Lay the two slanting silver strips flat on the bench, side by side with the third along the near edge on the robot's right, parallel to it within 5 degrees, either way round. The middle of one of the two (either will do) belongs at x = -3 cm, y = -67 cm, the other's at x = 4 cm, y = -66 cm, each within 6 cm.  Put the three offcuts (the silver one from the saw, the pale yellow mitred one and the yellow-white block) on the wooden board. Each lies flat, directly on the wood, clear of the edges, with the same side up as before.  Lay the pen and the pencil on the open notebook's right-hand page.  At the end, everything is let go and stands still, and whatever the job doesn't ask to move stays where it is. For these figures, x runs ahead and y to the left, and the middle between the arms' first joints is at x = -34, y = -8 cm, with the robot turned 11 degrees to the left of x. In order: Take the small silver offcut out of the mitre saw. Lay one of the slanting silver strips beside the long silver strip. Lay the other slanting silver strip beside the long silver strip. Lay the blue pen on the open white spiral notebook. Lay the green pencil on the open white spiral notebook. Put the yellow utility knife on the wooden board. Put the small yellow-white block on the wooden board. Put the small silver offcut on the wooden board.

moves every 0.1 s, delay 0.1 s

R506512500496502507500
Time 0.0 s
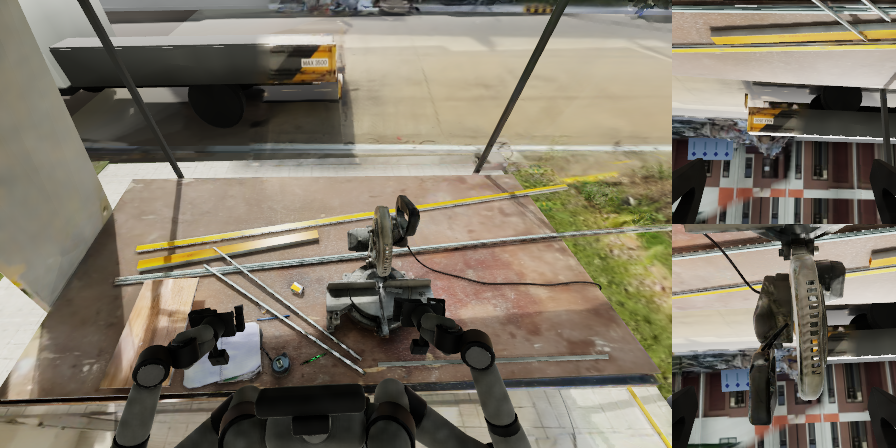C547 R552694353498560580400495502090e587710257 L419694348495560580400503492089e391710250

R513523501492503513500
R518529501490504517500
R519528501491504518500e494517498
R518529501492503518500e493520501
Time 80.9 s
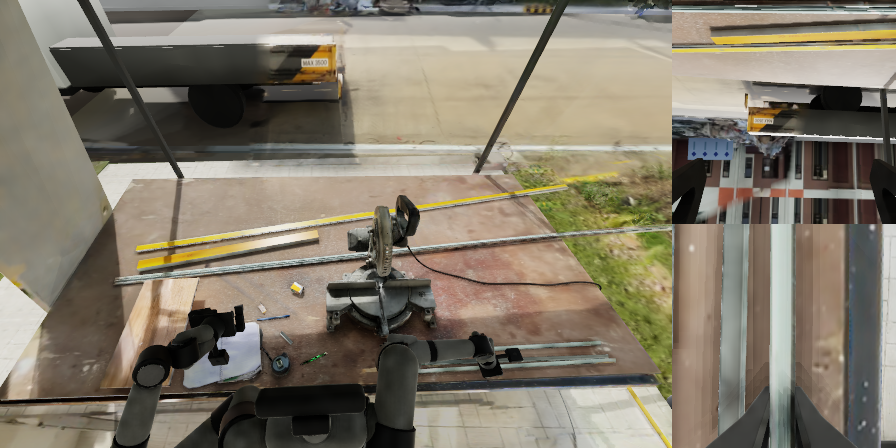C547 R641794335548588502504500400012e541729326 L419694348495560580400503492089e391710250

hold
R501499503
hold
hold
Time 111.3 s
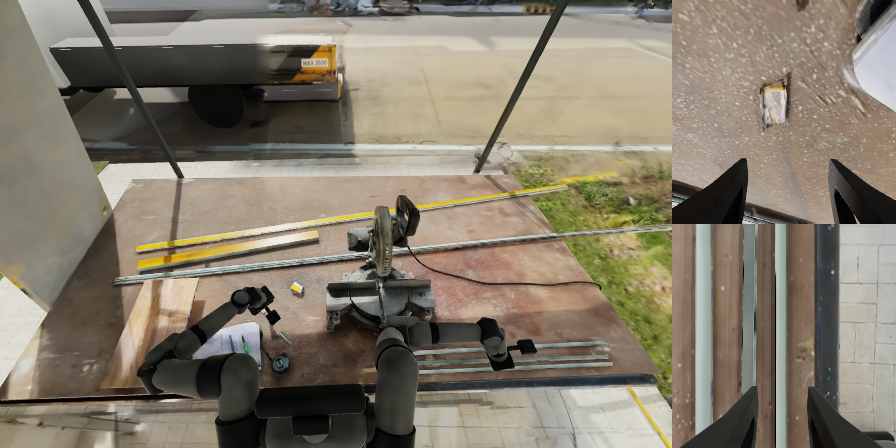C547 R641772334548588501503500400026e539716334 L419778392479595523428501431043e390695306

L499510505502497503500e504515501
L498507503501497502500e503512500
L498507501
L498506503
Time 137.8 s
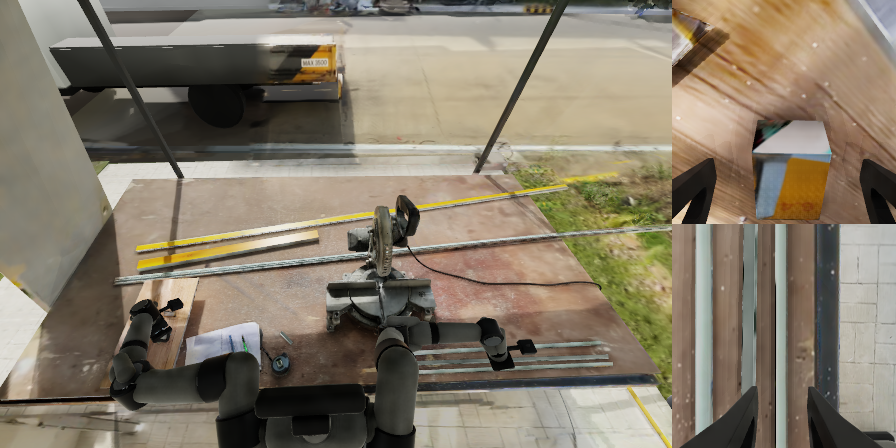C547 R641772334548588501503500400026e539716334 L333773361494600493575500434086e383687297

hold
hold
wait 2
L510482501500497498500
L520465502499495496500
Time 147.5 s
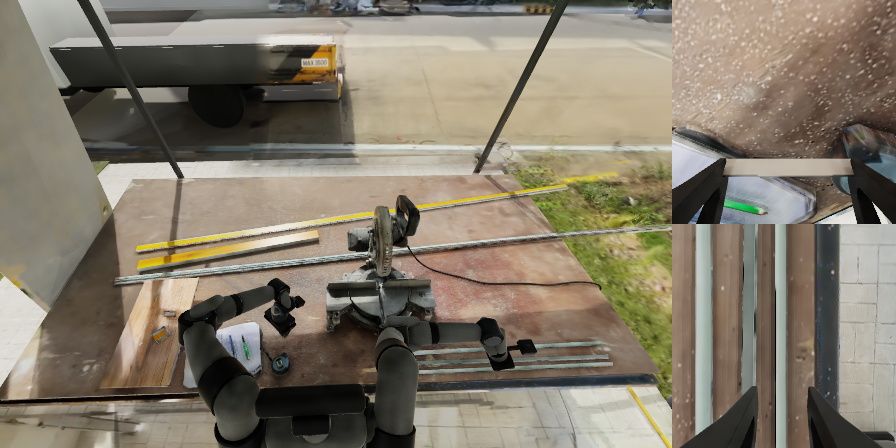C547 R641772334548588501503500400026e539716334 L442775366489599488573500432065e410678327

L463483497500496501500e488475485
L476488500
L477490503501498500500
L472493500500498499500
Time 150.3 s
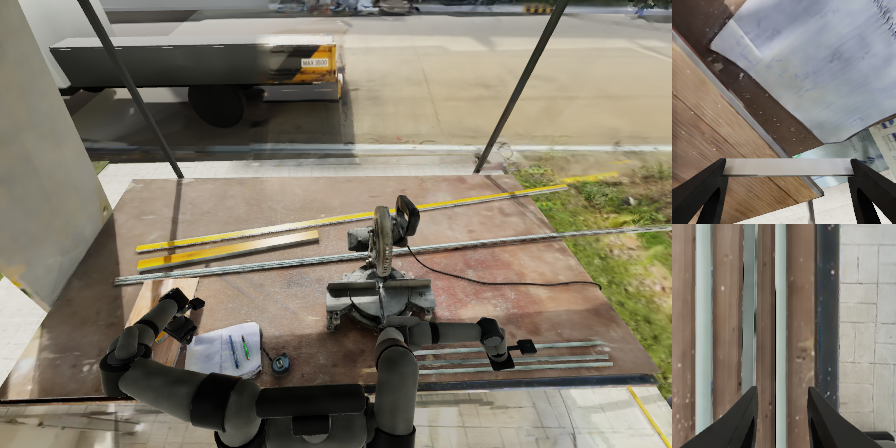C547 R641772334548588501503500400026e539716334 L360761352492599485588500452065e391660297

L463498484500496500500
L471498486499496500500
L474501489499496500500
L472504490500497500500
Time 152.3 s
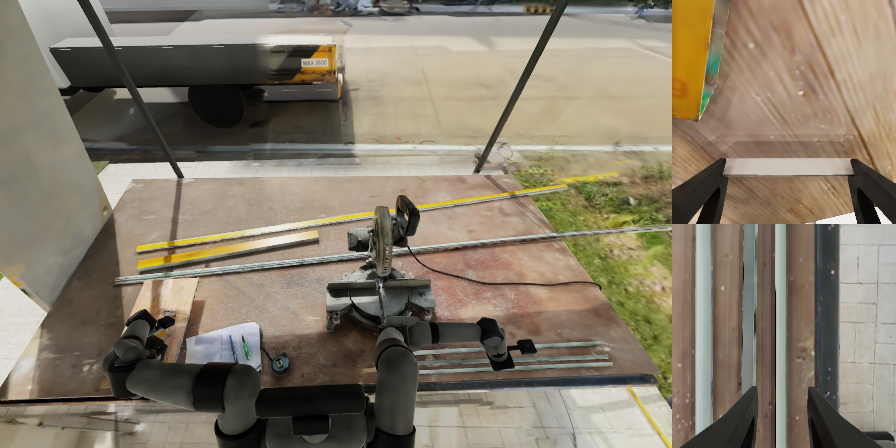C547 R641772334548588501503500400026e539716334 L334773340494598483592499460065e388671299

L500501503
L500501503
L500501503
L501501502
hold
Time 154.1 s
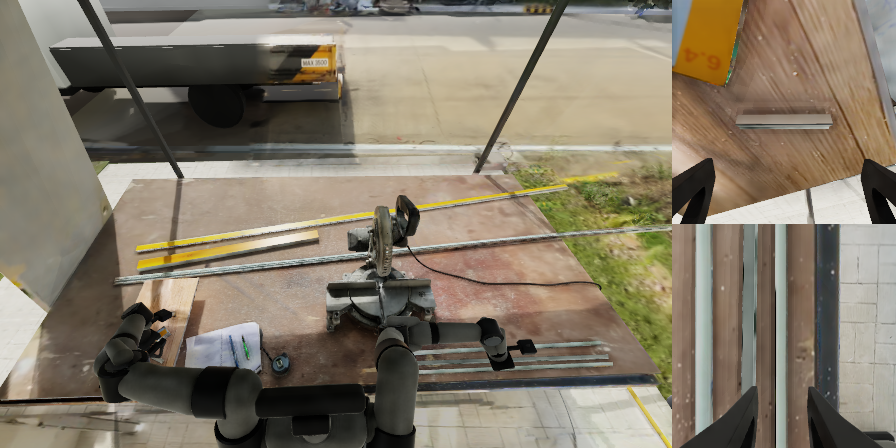C547 R641772334548588501503500400026e539716334 L335761342494599485592500460079e388665295

L498490498
L499500496
L499501496
L499501496
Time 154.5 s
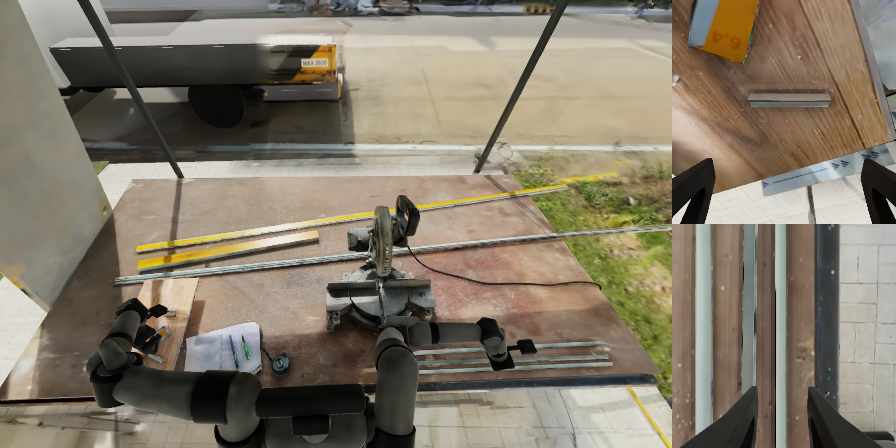C547 R641772334548588501503500400026e539716334 L335756342493599486592501460079e389661293

L499501497
L499501498
hold
hold
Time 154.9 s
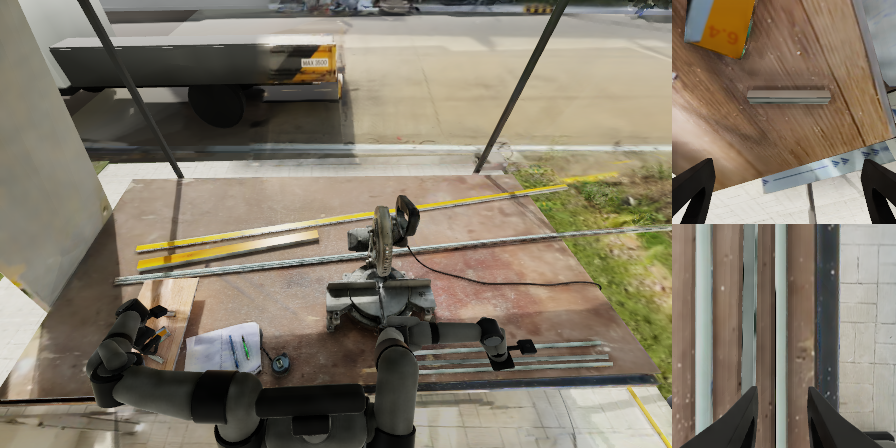C547 R641772334548588501503500400026e539716334 L334756342493599485592500460079e389662293

hold
hold
hold
hold
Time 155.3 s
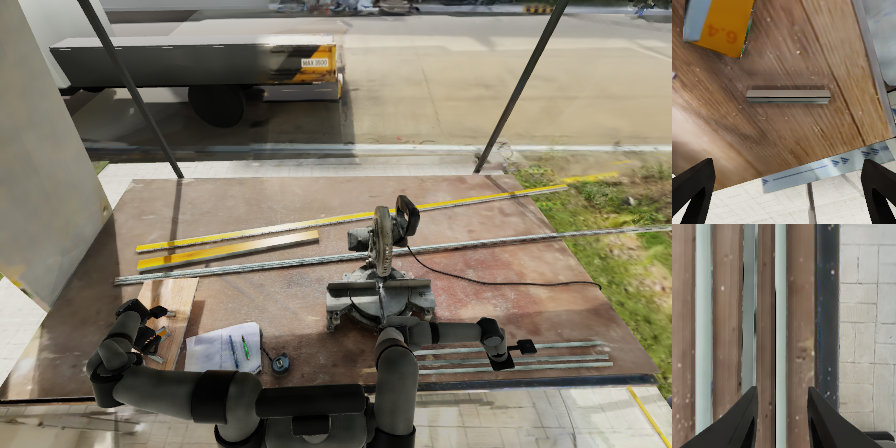C547 R641772334548588501503500400026e539716334 L334756342493599485592500460079e389662293

hold
hold
hold
hold
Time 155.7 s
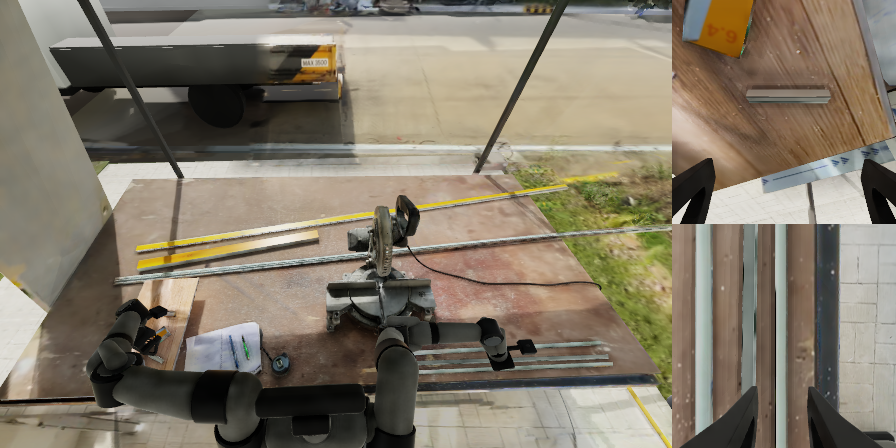C547 R641772334548588501503500400026e539716334 L334756341493599485592500460079e389662293

hold
hold
hold
hold
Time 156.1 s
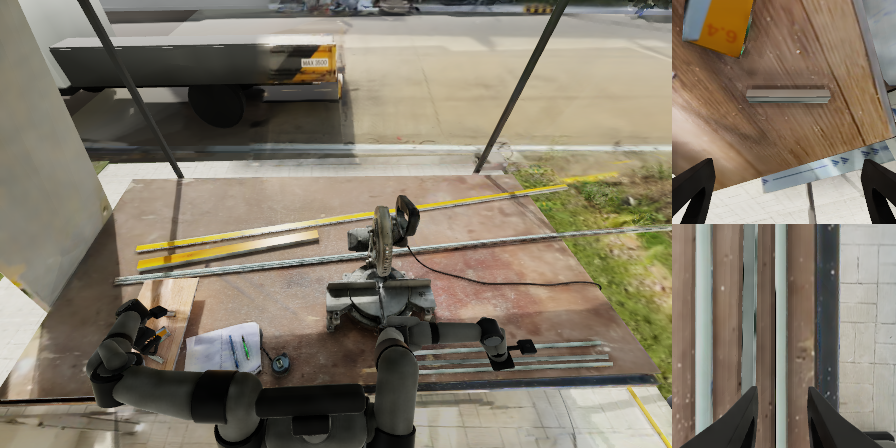C547 R641772334548588501503500400026e539716334 L334756341493599485592500460079e389662293

done
